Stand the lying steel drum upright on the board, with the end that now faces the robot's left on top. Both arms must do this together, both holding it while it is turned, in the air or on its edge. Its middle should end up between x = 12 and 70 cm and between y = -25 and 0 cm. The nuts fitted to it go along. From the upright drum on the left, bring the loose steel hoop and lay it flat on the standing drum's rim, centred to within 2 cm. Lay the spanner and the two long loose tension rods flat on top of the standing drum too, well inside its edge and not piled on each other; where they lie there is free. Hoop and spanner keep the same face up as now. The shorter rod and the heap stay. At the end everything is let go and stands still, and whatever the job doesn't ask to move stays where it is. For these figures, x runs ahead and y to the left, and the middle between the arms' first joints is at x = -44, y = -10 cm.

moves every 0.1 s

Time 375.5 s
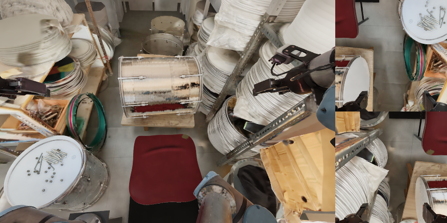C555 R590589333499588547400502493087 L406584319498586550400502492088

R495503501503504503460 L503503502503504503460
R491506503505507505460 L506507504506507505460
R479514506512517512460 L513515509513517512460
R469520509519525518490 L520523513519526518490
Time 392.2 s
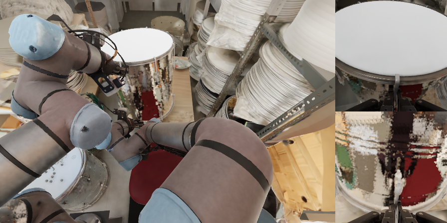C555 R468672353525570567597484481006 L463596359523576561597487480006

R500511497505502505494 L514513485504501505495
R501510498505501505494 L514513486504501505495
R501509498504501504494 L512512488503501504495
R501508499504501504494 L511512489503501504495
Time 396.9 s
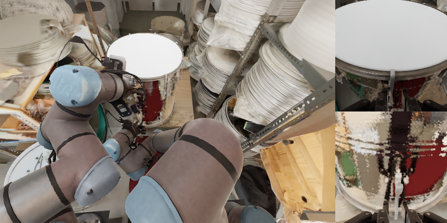C555 R468680352518564575597499477024 L473606350515572568597501477025

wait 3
R499496495 L499495496
R498491489 L498490491
R502477476499499500500 L492480479499499501500
R505463465 L486471468
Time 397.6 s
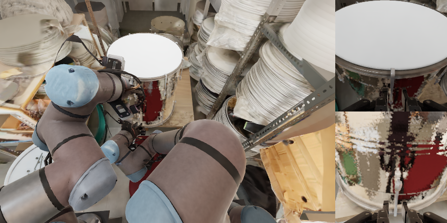C555 R468679349518564574597499478024 L472604347515572568597501477025

R533459471496497501500 L464480460494498501500
R559459480495495501500 L443491456490497501500
R583465493493493502500 L424508457486495501500
R600469504492492502500 L411520459484494501500
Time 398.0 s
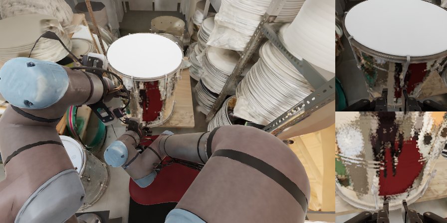C555 R480670343515567572598498481024 L461600338513577563598500480025

R608473510492491502500 L405530460482494501500
R612475513492491502500 L402534461482494501500
R614476516492490502500 L400536461481494501500
R614476518492490502500 L400537462481493501500
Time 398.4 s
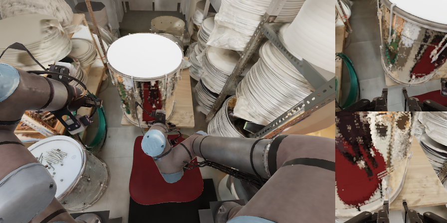C555 R506664347509573568599499489024 L437608329509585552599499485025

R610477529491490502500 L400538462481493501500
R605478540491489502500 L400538462481493501500
R589482560491488502500 L401541462481493501500
R575485577491488501500 L402543462482494500500
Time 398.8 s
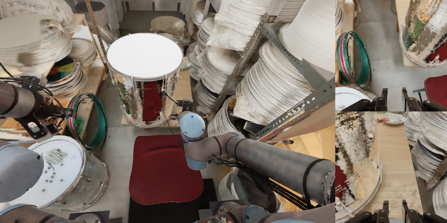C555 R531659356502579562600499498024 L413617321505592538600498491025

R554489594492488501500 L404547462482494500500
R539491606493488500500 L406550463483494500500
R526495613493489500500 L408555463484494500500
R518497617493489500500 L411560463484495500500
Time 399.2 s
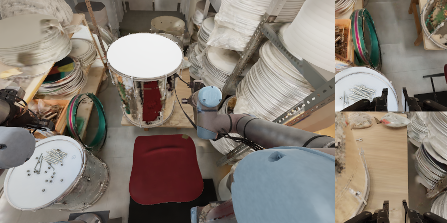C555 R542657380496582556600500508024 L390629312503597525600498496025

R511500618493487500500 L414566463485495500500
R507503619493485499500 L417570465486495500500
R497510617493477499500 L421574466487496500500
R488517616493470498500 L424578466488496500500
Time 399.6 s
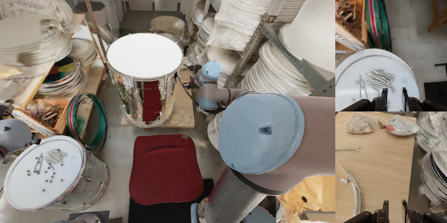C555 R543658408489586550598500521024 L370645304502599513600498500025

R475527609492460497500 L427581467489496501500
R464535604492451497500 L430583467490496501500
R459539591493448497500 L437578470491497501500
R457540580493448497500 L443572473491497500500
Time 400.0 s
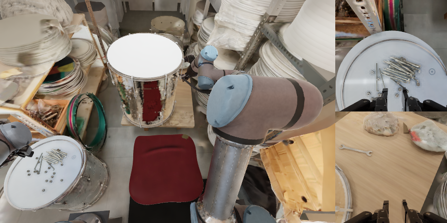C555 R536666434475589537584500555024 L353664297501600505600499504025

R463534561495456498500 L455557478493498500500
R469527546496465498500 L465545483494498500500
R479517529497477499500 L477529488496499500500
R487510517498486500500 L486517493
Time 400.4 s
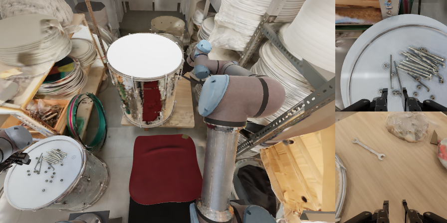C555 R529673446467591525563501578024 L344676293501600500600499505025

R493505509499492500500 L492509496
R496502505500496500500 L496504499
R498500502 L498502500
hold
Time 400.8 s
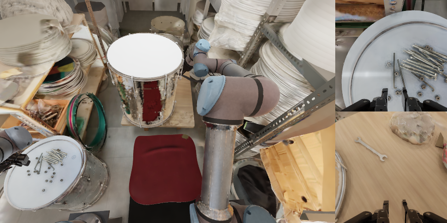C555 R527674448466591523559502581024 L342677292501600499600499505025

hold
hold
hold
hold
R493500502501496502500 L500501503501500500487
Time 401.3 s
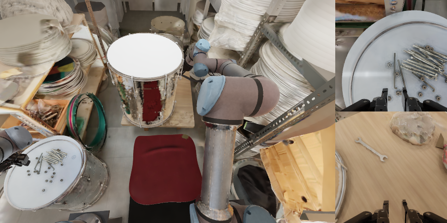C555 R527674448466591523558502581024 L342677292501600499600499505025

R485500504502493504500 L500503506501500500487
R464502510504482510500 L500507514501500500487
R445504514507473515500 L500511522
R426506519509463519500 L500516532
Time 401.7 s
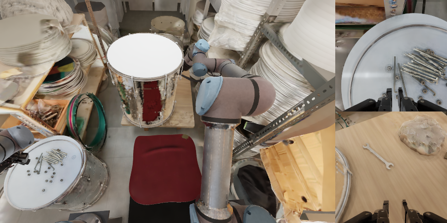C555 R520674450457588521548503588024 L342679295501600499600499505012

R412508521511457522500 L500520540
R415511520509460519500 L500522543500501500500
R421514517507465516500 L500522543
R430518514505472511500 L500522535
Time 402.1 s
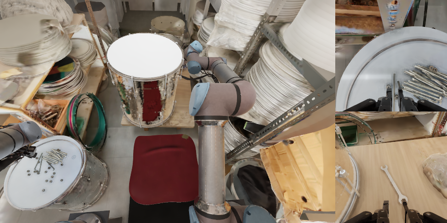C555 R500677455439578509516501599024 L342684305501600500600499505012

R436522511503477507500 L500522526
R448525508501483504500 L500521516
R457527506500488502500 L500521509
R470526504500492501500 L500518505
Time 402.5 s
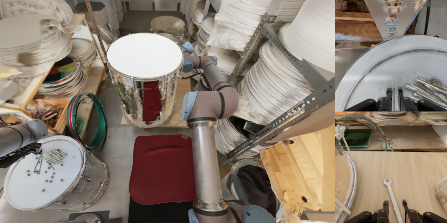C555 R487682458434575501500499600024 L342688310501600500600499505012

R481524502500496500500 L501515502
R489518501 L501511501
R495512500 L501507500
R498507500 L501504500
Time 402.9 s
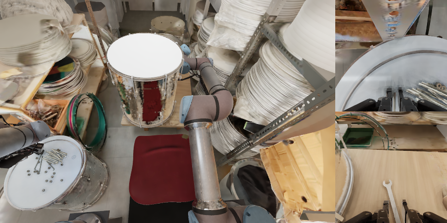C555 R483686458434575499497499600024 L342691310501600500600499505012

R499504500 L501503499
R500503500 L501502499
R500502500
hold
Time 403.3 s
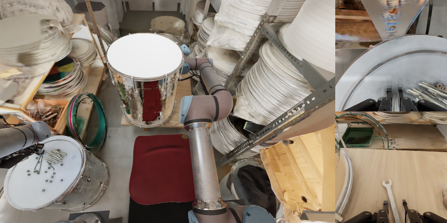C555 R483687458434575499497499600024 L342692310501600500600499504012

hold
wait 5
R500501500 L500500500
R500502500 L500501500
R500502500 L500502500
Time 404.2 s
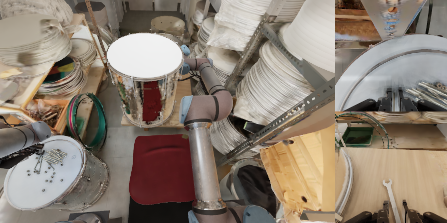C555 R483687458434575499498499600024 L342692310501600499600499504012

R500503500 L500503500
R500503501 L500504500
R500504501 L500504500
R500504501 L500505500
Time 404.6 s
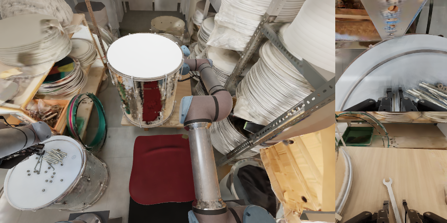C555 R483689458434575499498500600024 L342693310501600500600499504012

R500503501 L500505500
R500502501 L500505500
R500503501 L500504500
R500500500 L500500500
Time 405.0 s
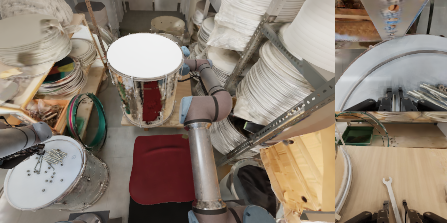C555 R483689458434575499498500600024 L342693310500600500600500504012

hold
L500499500
L500498500
R500498500 L500497500
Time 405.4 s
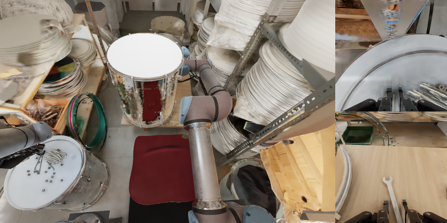C555 R483690458434575499498500600024 L342693310501600499600499504012

R500497501 L500497500
R500497501 L500497501
R500497501 L500498501
R500498501
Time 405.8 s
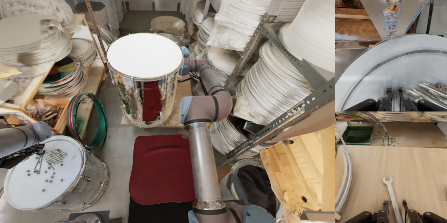C555 R483690458434575499498500600024 L342693310501600499600499504012

R500500501
hold
R500503500
R500505500
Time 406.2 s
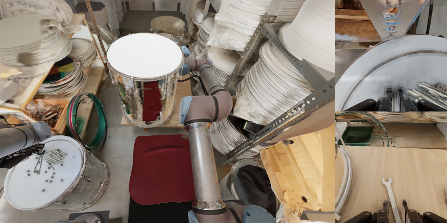C555 R483689458434575499498499600024 L342692310501600499600499504012

R500506499
R500507499
R500508499
R500509499
R500510498
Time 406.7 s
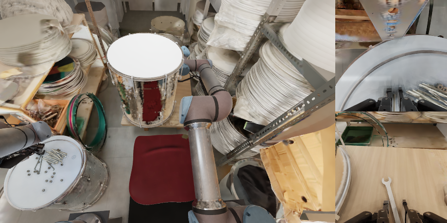C555 R483689458434575499498499600024 L342692310501600499600499504012

R500510498
R500510498
R500510498
R500510499
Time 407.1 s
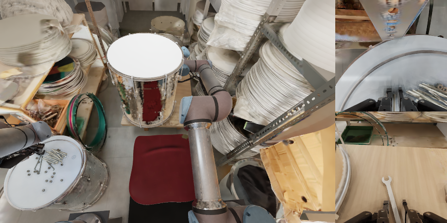C555 R483690458434575499498499600024 L342692310501600499600499504012

R500510499
R500510499
R500500500
R500500500500500500500
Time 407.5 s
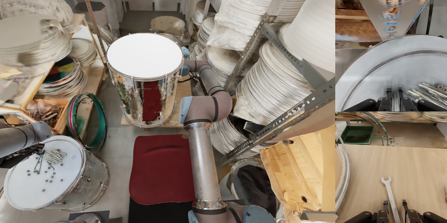C555 R483690458434575500497498600024 L342692310501600500600499504012

R500499499
hold
hold
R500499499500500500476 L500501500500500500489
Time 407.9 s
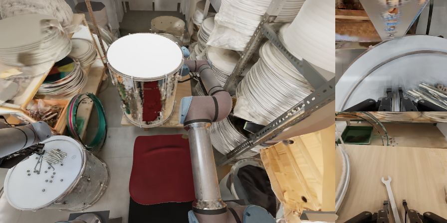C555 R483690458434575500497498600024 L342692310501600500600499504012

R500499500500500500476 L500503500500500500489
R500500500500500500476 L500503500500500500489
L500502500
R500501500500500500488
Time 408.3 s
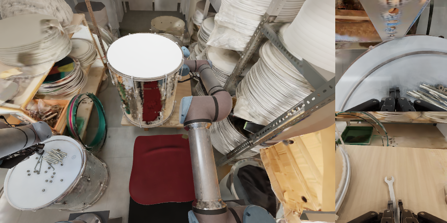C555 R483690458434575500497498600010 L342693310501600500600500504003

R500501500500500500490
R501494499500500500490 L501496499
R502488499500500500490 L501490499
R512477497 L502480497
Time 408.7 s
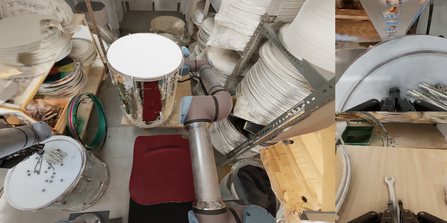C555 R483689458434575500497498600009 L342693310501600500600499504003

R523468496 L504469496
R529468495 L504466496
R531469495 L505466496
R524478496 L504475497
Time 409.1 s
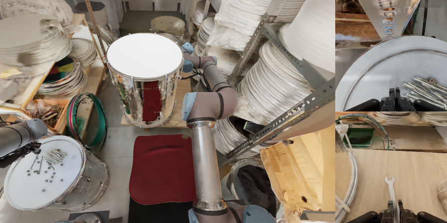C555 R488682457434575500497498600009 L343685309501600499600499504003

R516485497 L503483498
R509492498 L502490499
R505496499 L501494500
R503498500 L501496501
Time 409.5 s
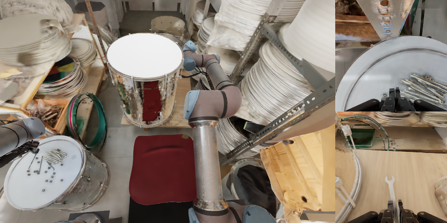C555 R491679457434575500497498600009 L343682309501600499600499504003

R502499500 L500498501
hold
hold
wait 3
R505496499500503500490 L504494500500499500498
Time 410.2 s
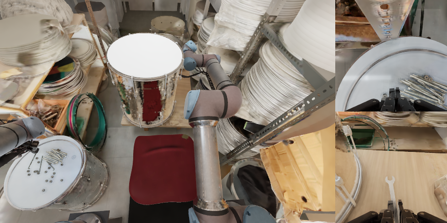C555 R492679456434575500498498600009 L344682309501600500600499504003

R510493499500506500490 L508487500500498500498
R525482497500514500490 L519468501500495500498
R538473496500521500490 L529451502500492500498
R555460493500530500490 L541431503501488501498
